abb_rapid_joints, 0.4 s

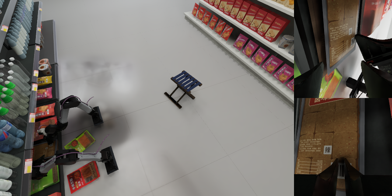R joints 19 108 50 28 12 30, 459 -109 46, 87 8 -48, -10 -94 -34, 10. L joints -7 134 101 -23 52 -30, 487 42 75, 24 -83 -51, -4 -53 85, 63. Camera -166 713 1386, -25 -54 -80, -91 42 0
T_ROB_R: MoveAbsJ [19.3,107.9,50.4,27.8,12.0,29.6], vmax, fine, tool0;
T_ROB_R: g_MoveTo 9.7;
T_ROB_L: MoveAbsJ [-7.0,133.7,101.4,-23.3,52.3,-30.1], vmax, fine, tool0;
T_ROB_L: g_MoveTo 62.6;

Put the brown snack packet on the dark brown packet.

T_ROB_R: MoveAbsJ [18.8,104.7,51.1,28.0,11.5,29.3], vmax, fine, tool0;
T_ROB_R: g_MoveTo 10.2;
T_ROB_L: MoveAbsJ [-6.3,132.8,100.4,-23.9,53.1,-29.2], vmax, fine, tool0;
T_ROB_L: g_MoveTo 62.4;
